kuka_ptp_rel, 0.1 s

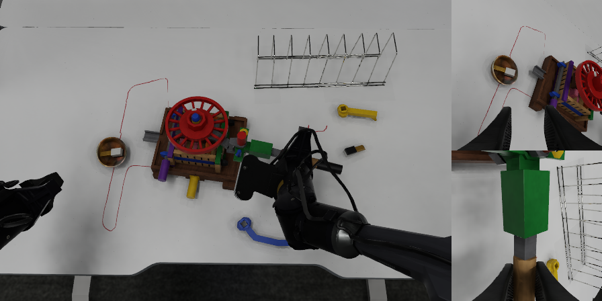R joints 49 96 -44 -73 40 32, 316 -119 117, 72 -6 -70, 68 -19 71, 16. L joints 25 40 -24 -49 48 23, 221 280 212, 74 -24 -63, 20 -81 55, 26. Camera -7 -10 853, 42 1 -91, 2 -100 -1

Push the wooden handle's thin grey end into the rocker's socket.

R: PTP_REL {A1 0.14, A2 0.57, A3 -0.60, A4 0.11, A5 0.11, A6 0.01}
R: GRIP(0.0)
L: GRIP(24.9)
